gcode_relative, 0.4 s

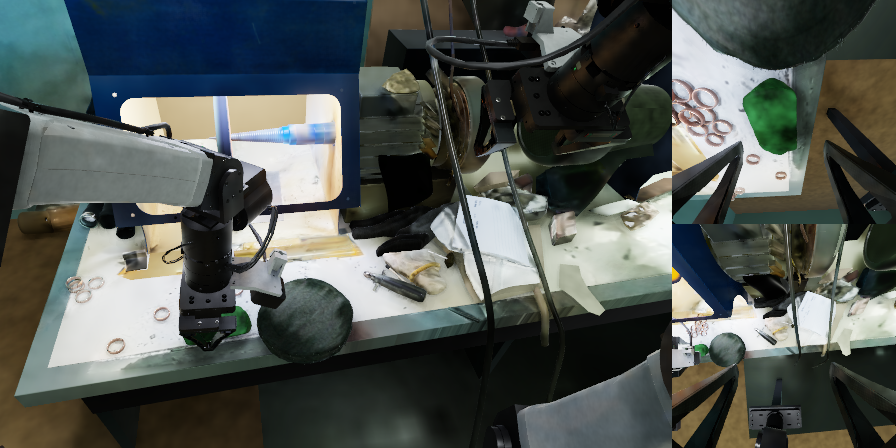R 277 -294 323, 47 0 -88, -1 -100 0, 98. L 266 86 51, -3 11 -99, -100 -5 2, 83. Camera -84 3 549, 72 -18 -67, -16 -98 9

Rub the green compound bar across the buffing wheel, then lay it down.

T2 G91 G1 X0.0 Y0.0 Z0.0 A0.0 B0.4 C0.1 S82.8
